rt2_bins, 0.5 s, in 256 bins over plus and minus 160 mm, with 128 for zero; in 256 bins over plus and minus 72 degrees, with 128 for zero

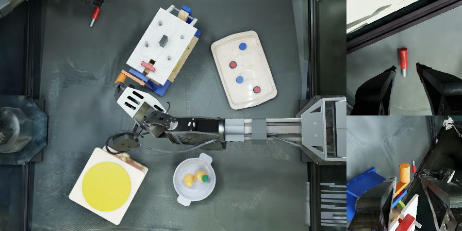R 104 119 138, 48 61 -63, 33 54 77, 36. L 367 224 58, 0 0 -100, -34 -94 0, 29. Camera -7 -7 856, 6 0 -100, 0 -100 0

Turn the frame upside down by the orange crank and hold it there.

0 136 139 116 128 128 128 108 129 129 102 128 128 128 135
